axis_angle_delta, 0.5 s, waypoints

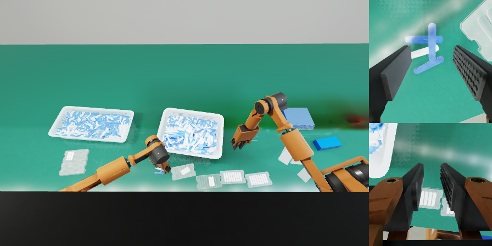R 430 -263 134, 0 0 -100, 19 -98 0, 21. L 353 124 26, -1 0 -100, -54 -84 0, 51. Base. Camera 60 0 944, 53 0 -85, 0 -100 0

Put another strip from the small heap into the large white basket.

right position: 0.0 0.0 0.0; rotation: -0.84 0.01 -0.54 0.1; gripper: 2.2
left position: 0.2 0.1 -0.1; rotation: -0.15 -0.55 -0.82 0.4; gripper: 5.0
base: 0.0 0.0 0.0
